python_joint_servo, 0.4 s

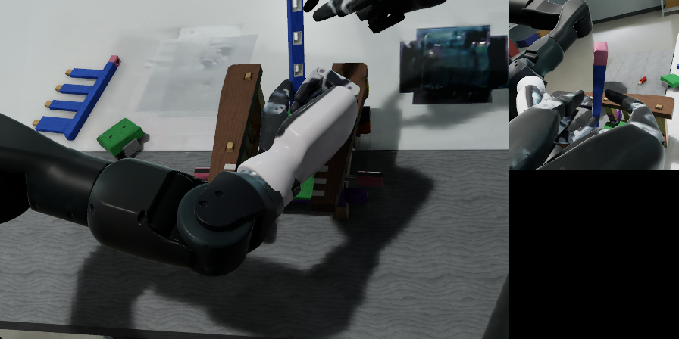R joints -79 -33 65 55 58 11 58, 531 -61 255, -54 81 -21, 82 46 -34, 22, tips 3 90 172, 5 137 185, -7 91 119, -28 92 121, -46 95 119. L joints -74 15 -89 -10 108 -8 -65, 493 -38 186, 89 44 -11, 40 -88 -25, 13, tips 14 108 162, 16 147 169, 22 103 108, 41 105 108, 58 110 105. Camera -27 -184 720, 58 25 -77, 16 -97 -19
right.servo_j([-1.383, -0.569, 1.136, 0.968, 1.007, 0.199, 1.021])
right.gripper.move(0.022)
right.move_thumb(0.003, 0.090, 0.172)
right.move_index(0.005, 0.137, 0.185)
right.move_middle(-0.007, 0.091, 0.119)
right.move_ring(-0.028, 0.092, 0.121)
right.move_little(-0.046, 0.095, 0.119)
left.servo_j([-1.287, 0.257, -1.552, -0.169, 1.879, -0.134, -1.127])
left.gripper.move(0.013)
left.move_thumb(0.014, 0.108, 0.162)
left.move_index(0.016, 0.147, 0.169)
left.move_middle(0.022, 0.103, 0.108)
left.move_ring(0.041, 0.105, 0.108)
left.move_little(0.058, 0.110, 0.105)

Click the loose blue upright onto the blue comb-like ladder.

right.servo_j([-1.393, -0.645, 1.153, 0.980, 0.965, 0.121, 1.061])
right.gripper.move(0.031)
right.move_thumb(0.003, 0.091, 0.172)
left.gripper.move(0.000)
